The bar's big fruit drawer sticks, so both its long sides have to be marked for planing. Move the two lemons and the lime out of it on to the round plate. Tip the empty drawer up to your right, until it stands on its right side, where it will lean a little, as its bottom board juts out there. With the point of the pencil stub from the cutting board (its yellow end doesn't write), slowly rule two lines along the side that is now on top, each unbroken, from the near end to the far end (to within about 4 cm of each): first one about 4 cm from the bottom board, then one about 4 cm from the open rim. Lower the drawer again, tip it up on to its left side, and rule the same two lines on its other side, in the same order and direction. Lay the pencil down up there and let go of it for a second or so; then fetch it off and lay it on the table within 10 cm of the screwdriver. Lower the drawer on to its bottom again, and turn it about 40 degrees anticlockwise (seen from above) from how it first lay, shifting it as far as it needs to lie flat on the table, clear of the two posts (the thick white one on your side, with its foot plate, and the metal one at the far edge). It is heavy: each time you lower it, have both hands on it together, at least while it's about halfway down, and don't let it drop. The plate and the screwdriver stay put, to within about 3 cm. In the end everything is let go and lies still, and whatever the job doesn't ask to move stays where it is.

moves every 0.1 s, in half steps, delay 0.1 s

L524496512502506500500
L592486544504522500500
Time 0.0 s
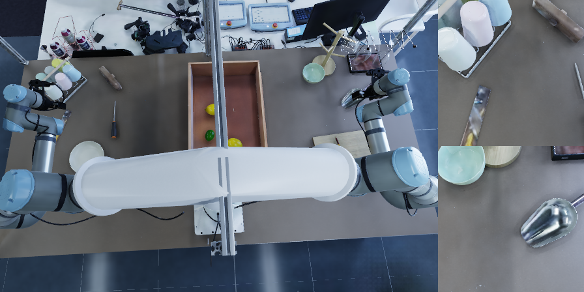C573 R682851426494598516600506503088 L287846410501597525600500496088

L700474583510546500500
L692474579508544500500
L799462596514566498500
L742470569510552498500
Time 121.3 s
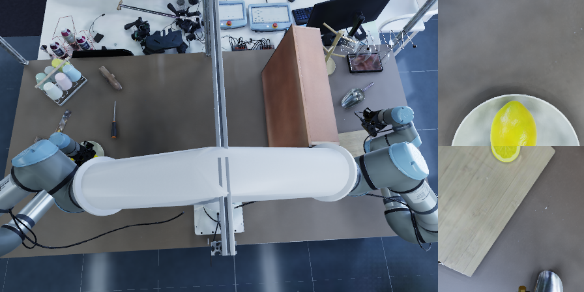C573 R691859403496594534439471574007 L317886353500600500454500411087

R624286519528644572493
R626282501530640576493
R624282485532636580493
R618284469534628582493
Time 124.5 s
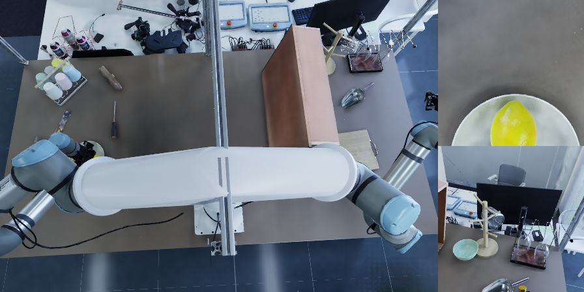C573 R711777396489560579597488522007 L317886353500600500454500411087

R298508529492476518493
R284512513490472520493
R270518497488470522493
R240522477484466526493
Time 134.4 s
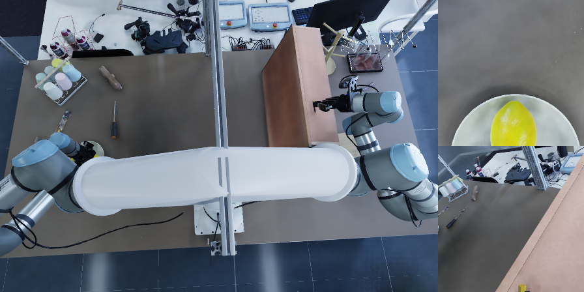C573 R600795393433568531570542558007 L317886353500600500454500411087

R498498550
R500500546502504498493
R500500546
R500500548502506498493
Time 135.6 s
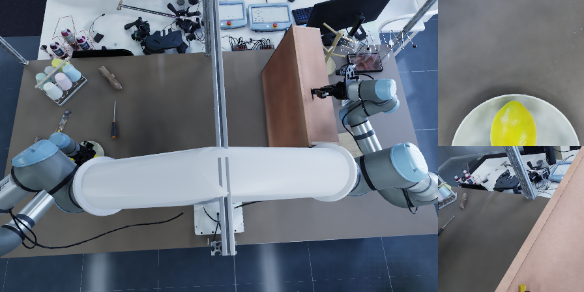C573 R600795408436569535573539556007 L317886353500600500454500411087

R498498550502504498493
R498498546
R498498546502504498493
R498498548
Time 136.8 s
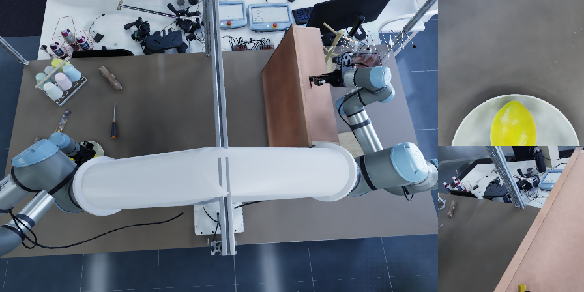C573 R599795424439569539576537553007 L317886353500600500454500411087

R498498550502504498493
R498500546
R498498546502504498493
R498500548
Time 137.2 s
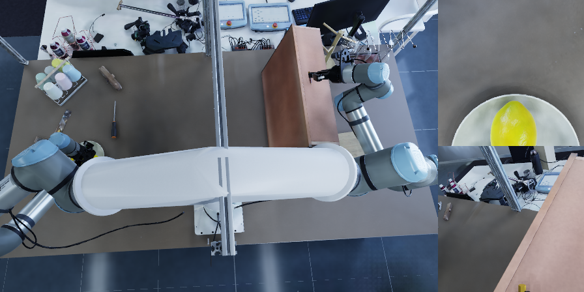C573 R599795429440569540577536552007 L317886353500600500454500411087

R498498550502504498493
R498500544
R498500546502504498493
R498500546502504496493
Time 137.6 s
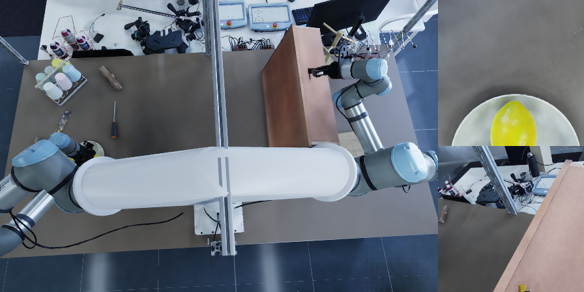C573 R599795435441570542578535551007 L317886353500600500454500411087

R498498550502504496493
R498498546
R498498546502504498493
R498498546
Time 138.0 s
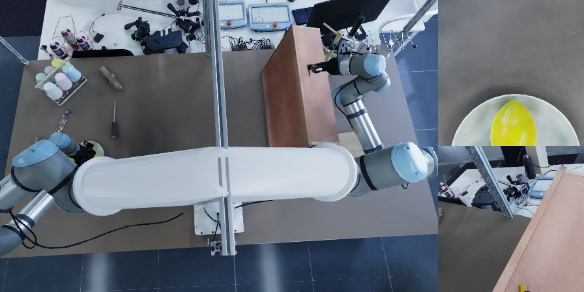C573 R599795440443570543580534550007 L317886353500600500454500411087

R498498548502504498493
R498498544
R498498546502504498493
R496500548
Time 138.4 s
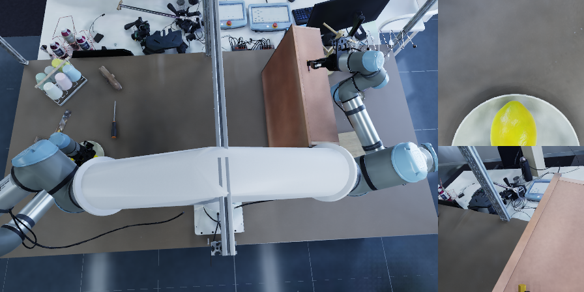C573 R599795446444570544581533549007 L317886353500600500454500411087

R496500550504504498493
R496500546
R496498546
R498498546502504498493
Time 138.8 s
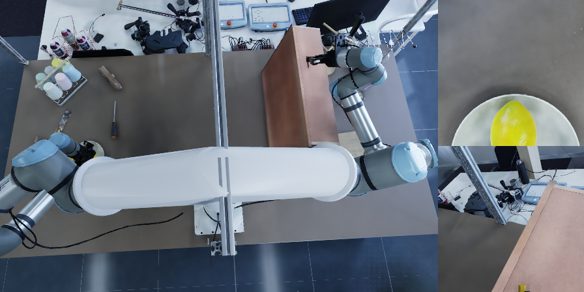C573 R598795450445570546581532548007 L317886353500600500454500411087

R498498548
R498498544
R498498546502504498493
R498498548
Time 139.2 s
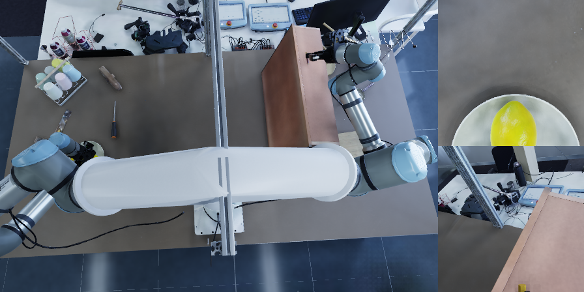C573 R598795456446570547582531548007 L317886353500600500454500411087

R498498550502504496493
R496498546
R496498546
R496498546502502498493
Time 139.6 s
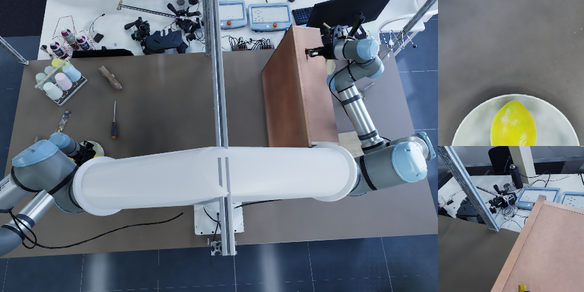C573 R598795461448570548583530547007 L317886353500600500454500411087

R496498548504504498493
R498498544
R496498546
R496498546502504498493
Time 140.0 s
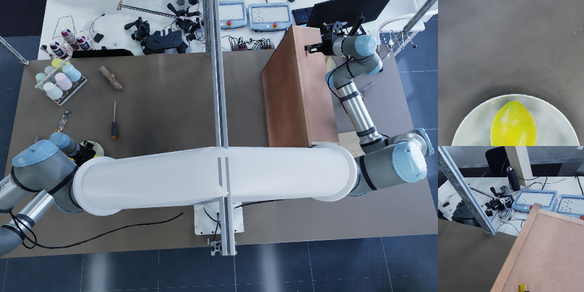C573 R598795466449570549584529546007 L317886353500600500454500411087

R496498550
R496498544502502498493
R496498546502502496493
R496498546
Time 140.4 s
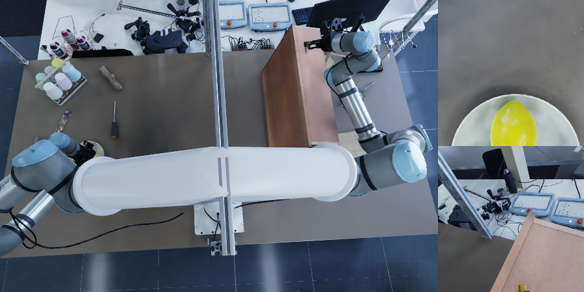C573 R598795472450570551585528545007 L317886353500600500454500411087

R496498548502504496493
R498498544
R498498546
R498498548502504498493
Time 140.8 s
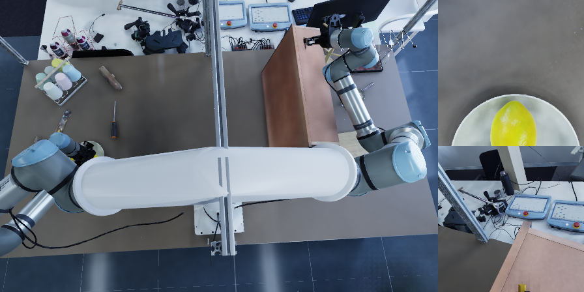C573 R597795477452571552586526544007 L317886353500600500454500411087

R496498550
R496498544
R496498546504502498493
R496498546
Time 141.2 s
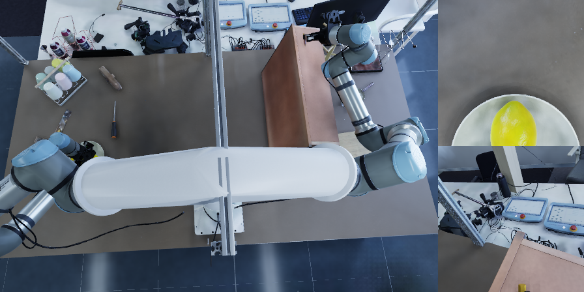C573 R597795482453571552587526543007 L317886353500600500454500411087

R496498548504504498493
R496498544
R496498546
R496498546502504496493
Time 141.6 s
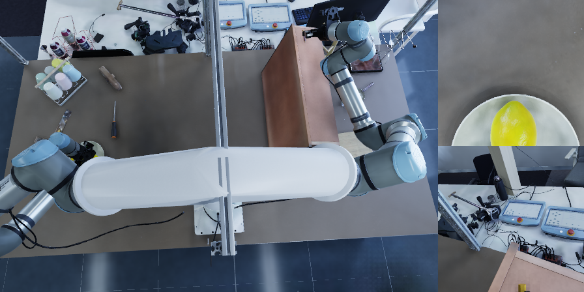C573 R597795487454571554587525542007 L317886353500600500454500411087

R494498548
R494498544
R496498546
R496498546502502498493
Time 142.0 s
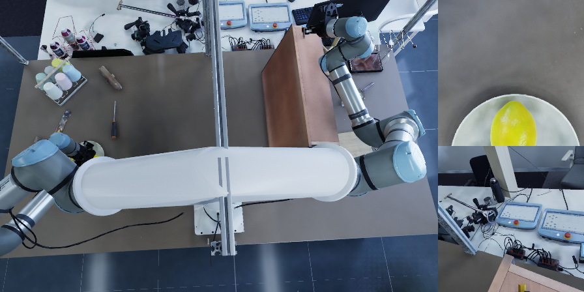C573 R597795493456571555588523541007 L317886353500600500454500411087

R496498548502502498493
R496496544
R496496546504504498493
R496496548
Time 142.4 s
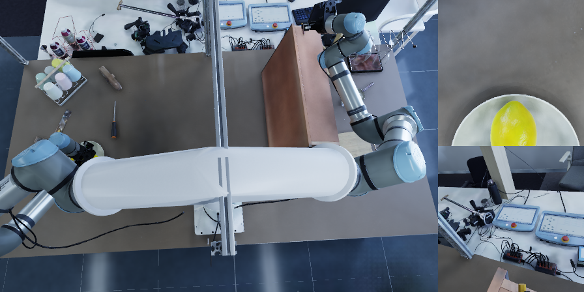C573 R597795498457571556589523540007 L317886353500600500454500411087

R496496550504504496493
R496498544
R494498546
R494498546
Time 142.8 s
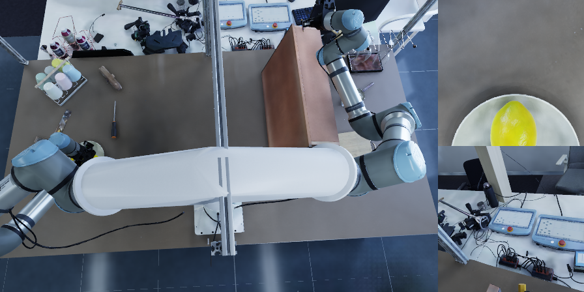C573 R597795503458571557590521539007 L317886353500600500454500411087

R494498546502502498493
R494496544
R498484532
R500474522
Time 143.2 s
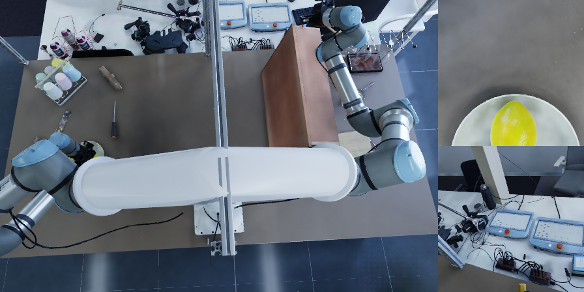C573 R596795509460571558590520538007 L317886353500600500454500411087

R504462514
R508456508
R510452506
R510450504
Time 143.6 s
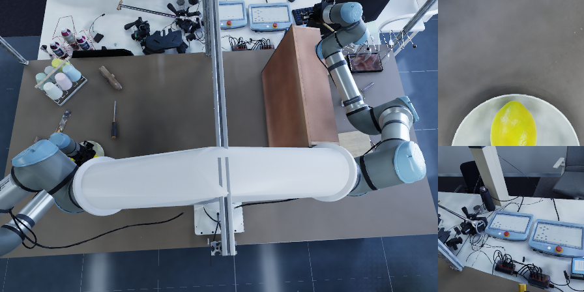C573 R597792510460571558590520538007 L317886353500600500454500411087

R508448504
R508450502
R504460502
R502470502
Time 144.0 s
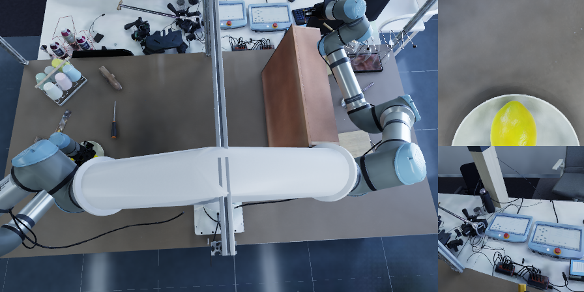C573 R598787510460571558590520538007 L317886353500600500454500411087

R500480502
R500486502
R500490502
R500492502
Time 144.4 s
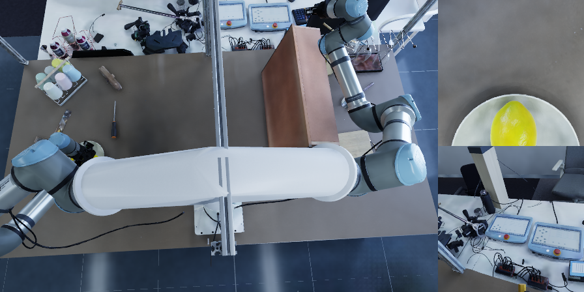C573 R598785510460571558590520538007 L317886353500600500454500411087

R500494502
hold
hold
hold
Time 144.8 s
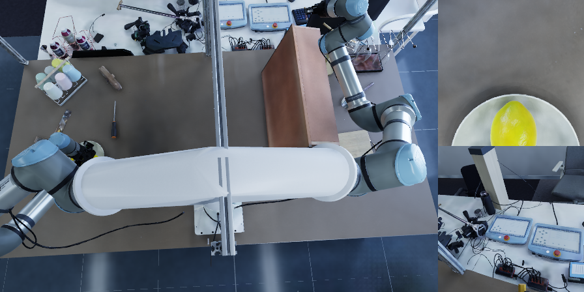C573 R598784510460570558590520538007 L317886353500600500454500411087

hold
R500504500
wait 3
R500502496
R502498484502498502493
R504492464506494506493
R506486436510490510493
R511478406514484516493
R517470372518480518493
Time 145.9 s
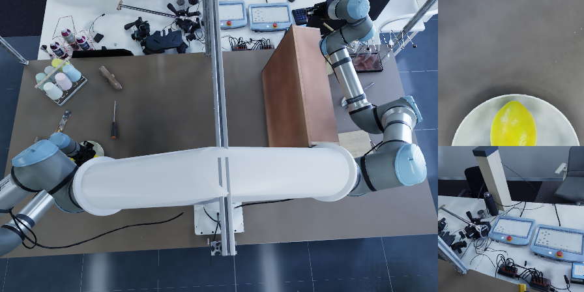C573 R598783506456568559588521542007 L317886353500600500454500411087

R519464338520474522493
R521462304522468524493
R521460268522464524493
R521462236524460524493
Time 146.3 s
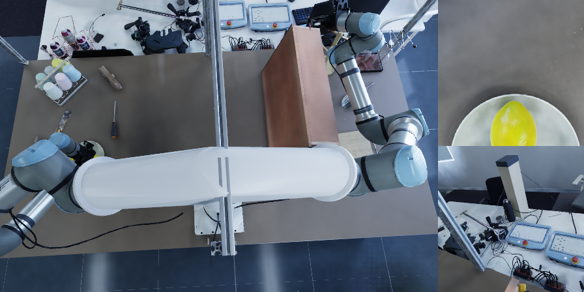C573 R600779489445559559582525551007 L317886353500600500454500411087

R517472288518468518493
R517476266518466516493
R519482242518464514493
R515488292514470510493
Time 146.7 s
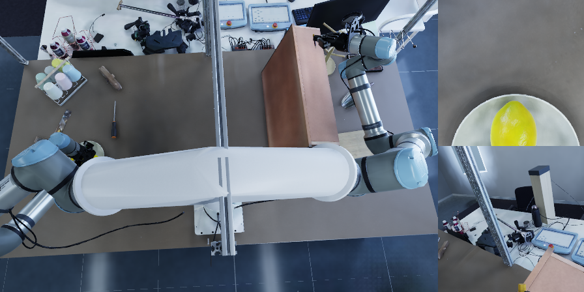C573 R602775458431548554570526566007 L317886353500600500454500411087

R517492260516466508493
R517498236516464506493
R513500284514472504493
R515504258514468502493
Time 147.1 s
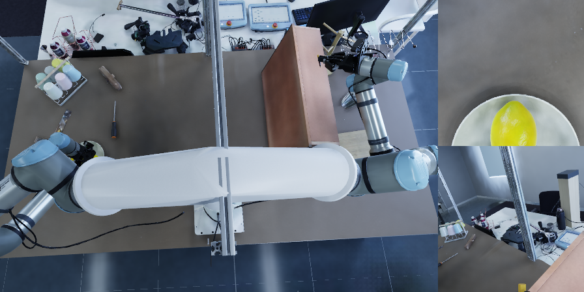C573 R604774433423543547560524576007 L317886353500600500454500411087

R515510242516466500493
R511510292512472500493
R513516276514470498493
R511522270514470496493
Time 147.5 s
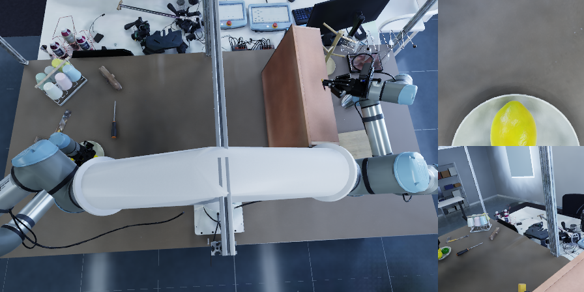C573 R606775405417539539549520585007 L317886353500600500454500411087

R511526260514468494493
R511530262516470492493
R509530280514472490493
R509528312512476490493
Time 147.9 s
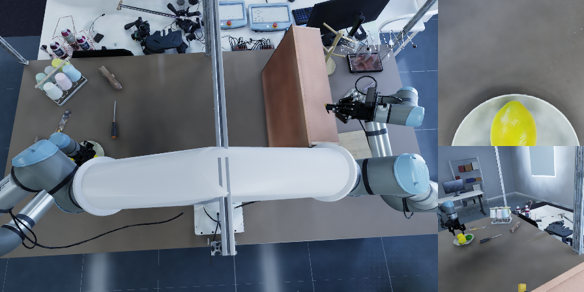C573 R607778377413539531538514591007 L317886353500600500454500411087

R507524348510482492493
R505518392508486494493
R502512430506492496493
R500508460504496498493
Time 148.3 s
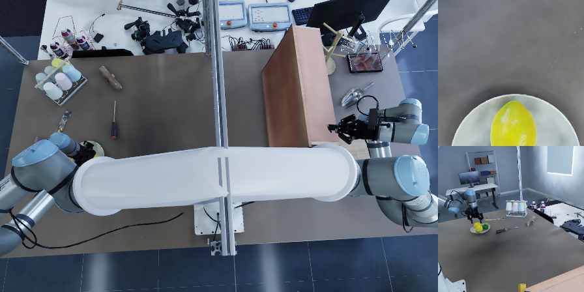C573 R608781358412541525531509595007 L317886353500600500454500411087

R500504480
R500502490
R500500494
hold
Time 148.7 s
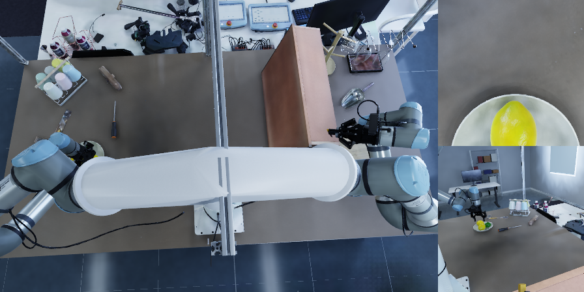C573 R608781354412541524530507595007 L317886353500600500454500411087

hold
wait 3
R506512502
R510522500
R512526500
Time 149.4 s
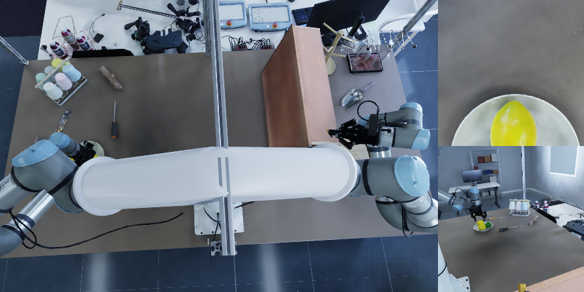C573 R608782354412541525530507595007 L317886353500600500454500411087

R516532500
R516534502
R516536502
R514530500
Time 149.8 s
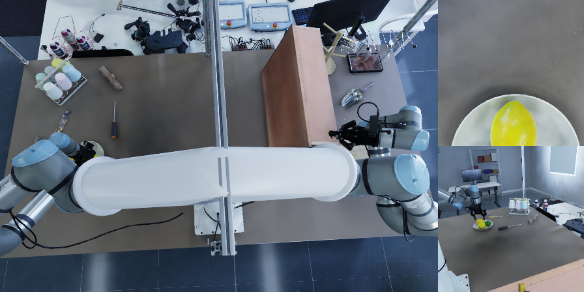C573 R610785353412541525530507595007 L317886353500600500454500411087

R514530500
R512528500
R512526500
R512526500
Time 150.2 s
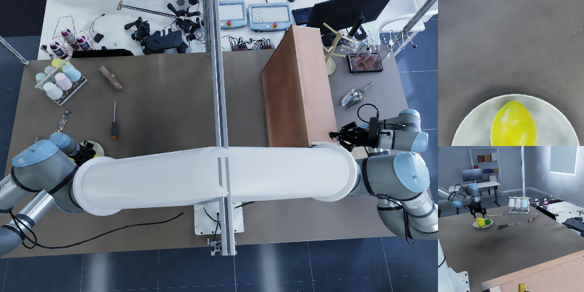C573 R611789353412541525530507595007 L317886353500600500454500411087

R510524502
R510522502
R508522502
R506520502
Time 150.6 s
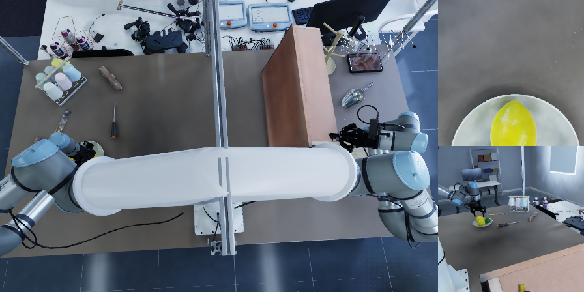C573 R613791353412541525530507595007 L317886353500600500454500411087

R504518502
R504514502
R500512502
R498510502
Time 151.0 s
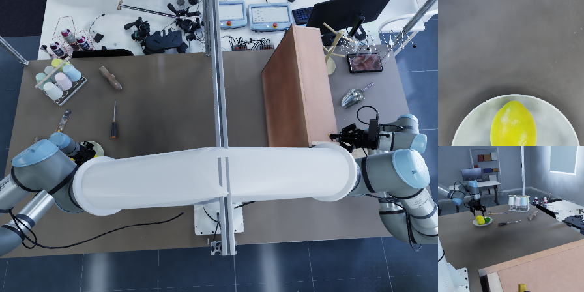C573 R613793353412541524530507595007 L317886353500600500454500411087

R494508502
R494508502
R494508504
R494506504
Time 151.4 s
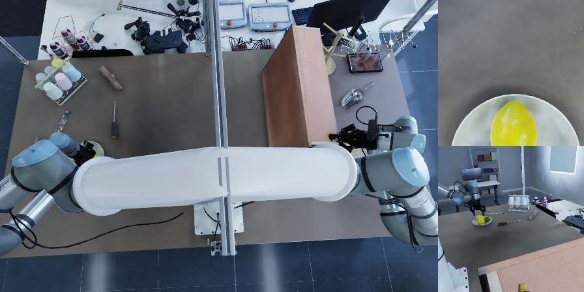C573 R613794354412541525530507595007 L317886353500600500454500411087

R494506504
R494506502
R492506502
R494504502
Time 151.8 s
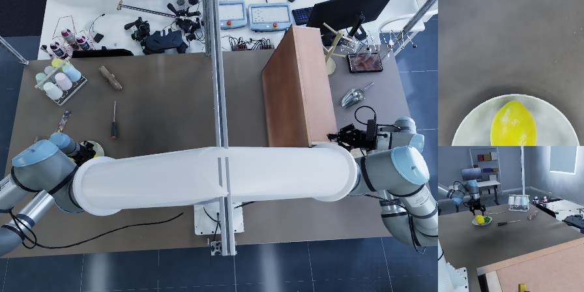C573 R612795354412541525530507595007 L317886353500600500454500411087

R494504502
R494504502
R494506502
R494506502
